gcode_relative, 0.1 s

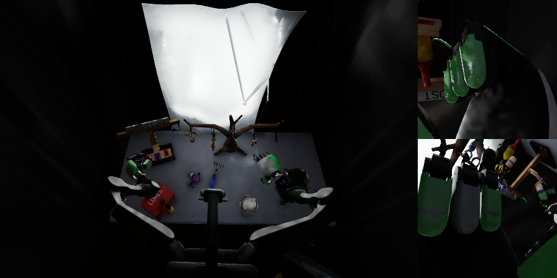R 416 -239 172, 17 62 -77, -81 -35 -46, 95, tips 33 134 68, 38 10 78, 23 75 5, 37 73 -8, 46 76 -27. L 484 376 144, 96 -29 -3, 29 96 -5, 23, tips 22 -95 80, 22 -46 83, 17 -74 18, 35 -74 8, 51 -73 -3. Camera -157 2 1291, 56 2 -83, 4 -100 0

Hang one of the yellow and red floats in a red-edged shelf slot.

T2 G91 G1 X0.4 Y0.7 Z0.5 A0.0 B0.0 C0.0 S0.0
